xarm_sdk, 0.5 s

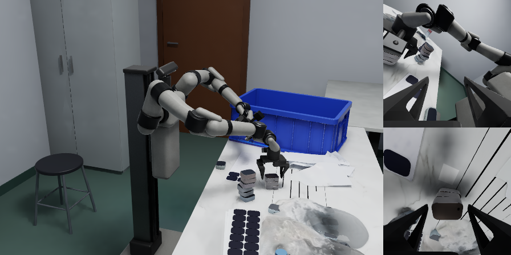R 563 -61 57, 0 0 -100, 89 45 0, 84. L 390 80 194, 0 -100 0, -70 0 71, 75. Base. Camera 745 -1685 871, -31 89 -34, 95 33 0
right.set_servo_cartesian([563.3, -60.6, 56.8, 179.8, -0.1, 116.6])
right.set_gripper_position(795)
left.set_servo_cartesian([390.3, 79.6, 194.2, 90.2, -44.7, -0.2])
left.set_gripper_position(712)
base.move(0.0, 0.0, 0.0)

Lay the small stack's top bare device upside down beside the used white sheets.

right.set_servo_cartesian([562.8, -59.5, 56.7, 179.8, -0.2, 117.2])
right.set_gripper_position(152)
left.set_servo_cartesian([390.5, 79.7, 194.2, 90.3, -44.7, -0.2])
left.set_gripper_position(708)
